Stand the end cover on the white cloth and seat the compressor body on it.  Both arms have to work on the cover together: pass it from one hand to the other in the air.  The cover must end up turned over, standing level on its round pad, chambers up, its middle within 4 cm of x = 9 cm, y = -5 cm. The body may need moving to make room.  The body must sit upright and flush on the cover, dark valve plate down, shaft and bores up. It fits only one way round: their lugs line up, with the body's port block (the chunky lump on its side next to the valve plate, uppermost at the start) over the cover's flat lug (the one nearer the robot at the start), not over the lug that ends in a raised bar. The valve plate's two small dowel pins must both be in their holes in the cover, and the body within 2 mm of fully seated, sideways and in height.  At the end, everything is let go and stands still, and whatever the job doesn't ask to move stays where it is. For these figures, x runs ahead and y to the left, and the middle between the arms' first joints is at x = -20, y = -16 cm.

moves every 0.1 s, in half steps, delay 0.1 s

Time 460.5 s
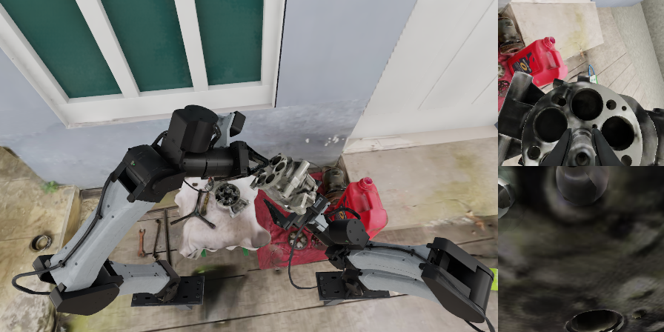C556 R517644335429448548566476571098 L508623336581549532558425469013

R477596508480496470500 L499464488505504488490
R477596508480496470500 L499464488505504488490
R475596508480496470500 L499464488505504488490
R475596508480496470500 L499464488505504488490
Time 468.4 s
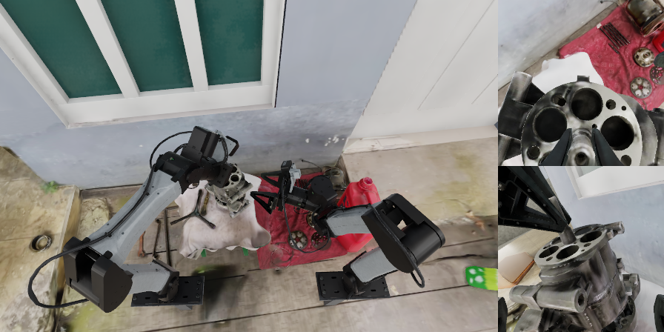C556 R505682358406503534532543584098 L482673364534580550584498445013

R516556529399468511500 L486514501499498510490
R522550526405470513500 L486514501499498510490
R527542520413474514500 L486512501499498510490
R527536514419476512500 L486514501499498510490
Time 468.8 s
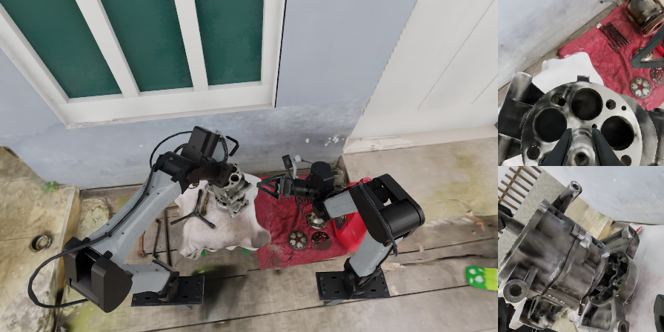C556 R509693365403511520521580556098 L482673364534580550584498445013

R523526510431480511500 L486514501499498510490
R520516507445484510500 L486514501499498510490
R512510503461486507500 L486514501499498510490
R506504500476490504500 L486512501499498510490
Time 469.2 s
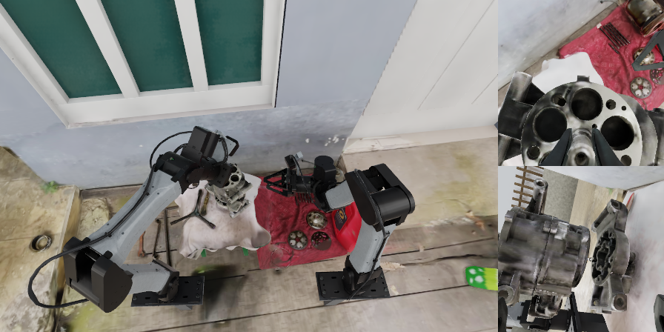C556 R513697367401511510514595527098 L482673364534580550584498445013

R502500502488494503500 L486512501499498508490
R502500504494496502500 L490512501500498506490
R501500508 L492510501
R501500508 L492510501
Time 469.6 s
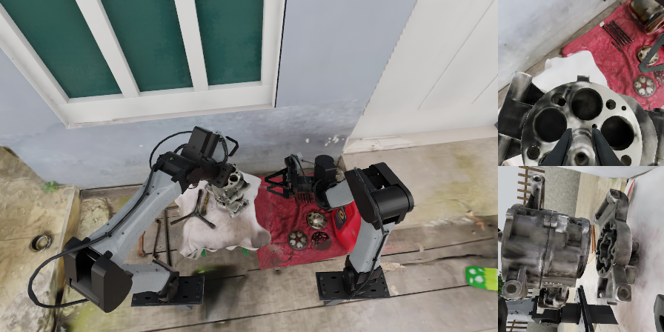C556 R514698366401511506512597521098 L481673364533580550584500445013

R501500510 L492508501
R501500510 L492508501
R501502510 L492508501
R501502510 L492508501
R501502508 L494506502
R501502508 L496504502
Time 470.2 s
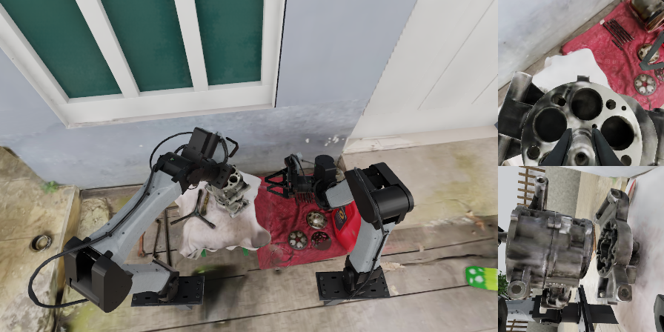C556 R514698366401510506512597521098 L481674364532581550584500445013

R501502508
R501502508
R501502508
R501502508
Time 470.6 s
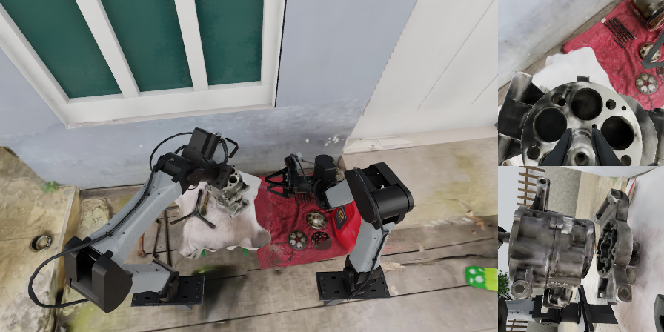C556 R514698366401510506511597521098 L481675364532581550584501446013

R502500506
hold
hold
hold
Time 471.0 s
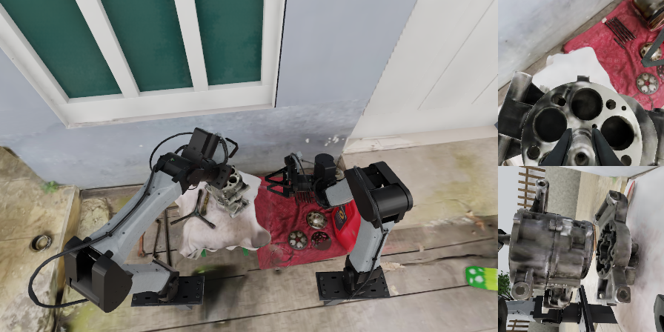C556 R514698367401510506511597520098 L480675364531581550584501446013

L498504502502500498490
L496508502504500496490
L494514502504500494490
L490514499505500492490
L490514501505500490490
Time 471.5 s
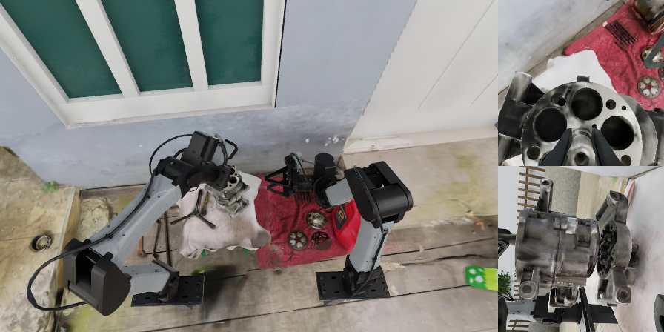C556 R514698367401510505511597520098 L480677364532579552584501446013

L496506500503502492490
L502498498500504494490
L506492498500504494490
L508490499501504492490
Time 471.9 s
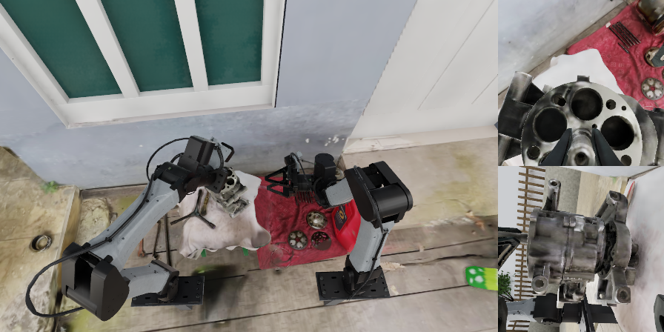C556 R514698367401510505511597520098 L478679364532578553585501447013

L506490500500502494490
L506492500500502494490
L506492500500502494490
L506492500500502494490
L506492500500502494490
L506492500500502494490
L506492500500502494490
L504492500
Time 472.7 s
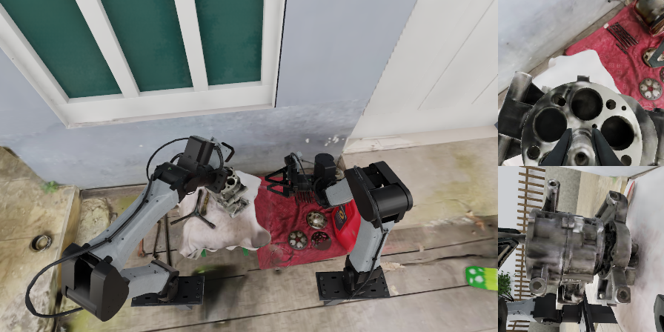C556 R514698367401510505511597520098 L479679364534578553584500446013

L504494500
L502496500
L502496500
L502496500
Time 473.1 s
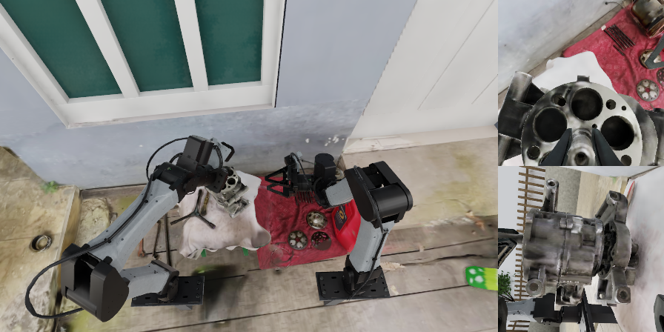C556 R514698367401510505511597520098 L479678364535577553584499446013

L504506502498500500490
L506514504494500502490
L506520504492500501490
L506526506490500503490
L508532507490500503490
L507538509488500505490
L507542509486500505490
L507542509486500505490
L507538509488500505490
L507534509490500503490
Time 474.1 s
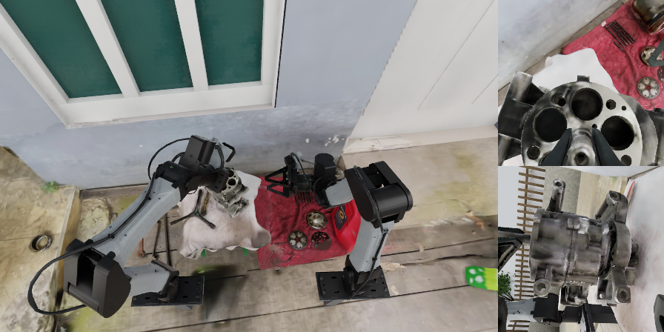C556 R514698367401510505511597520098 L479681365534579551584499446013

L507532509490500503490
L507534509490500503490
L506536506488500505490
L506536506488500505490
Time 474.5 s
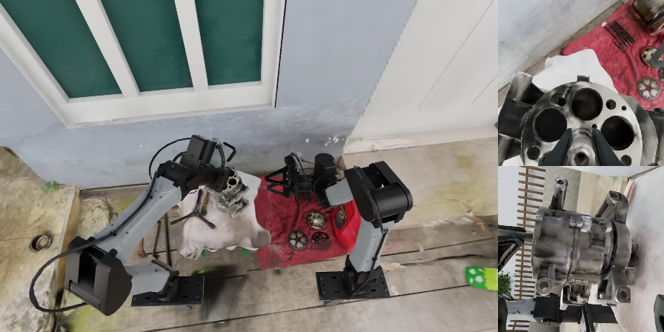C556 R514698367401510505511597520098 L480681366534579551584499446013

L505536508488500505490
L505534508490500505490
L505532508490500505490
L505532508490500505490
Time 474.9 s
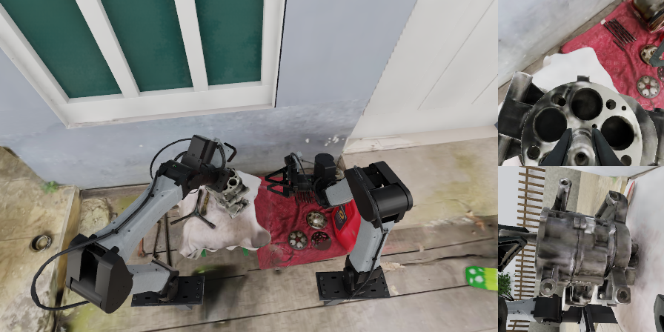C556 R514698367401510505511597520098 L480682366534579550584499445013

L505532508490500505490
L505532508490500505490
L505532508490500505490
L505530508490500505490
L504530506490500505490
L502530502490500505490
L502530502490500505490
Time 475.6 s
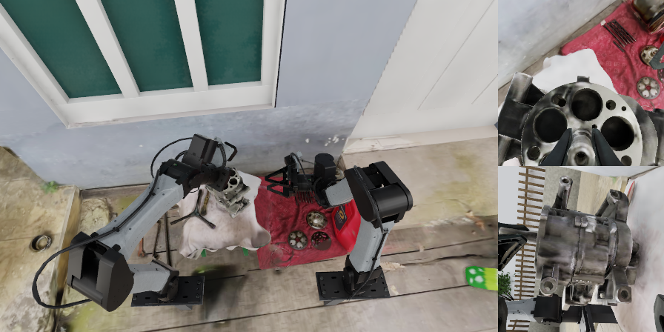C556 R514698367401510505511597520098 L480682367534579550584498445013

L498538498487500507490
L493546491485500509490
L489554487483500511490
L485562481483500513490
L482570477481500515490
L478578472479498517490
L476584468477498518490
L473588464474498520490
L472588466476498520490
L474588466476498520490
L474588466476498520540
L472588466474498520540
L469594460470498522534
L467604456466498524508
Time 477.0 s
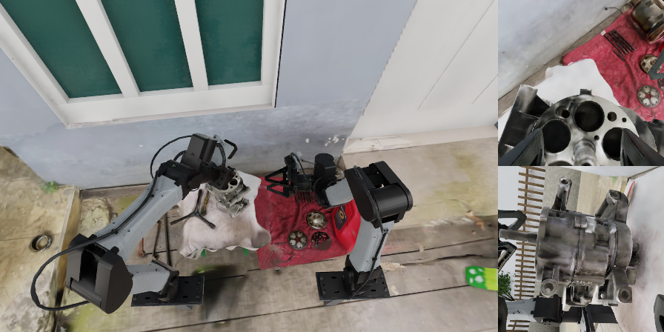C556 R514698367401510505511597520098 L481680368536576554584499445053

L469606456466498524500
L469606456466498524500
L469606456466498524500
L469606456466498524500
L464582447466498524511
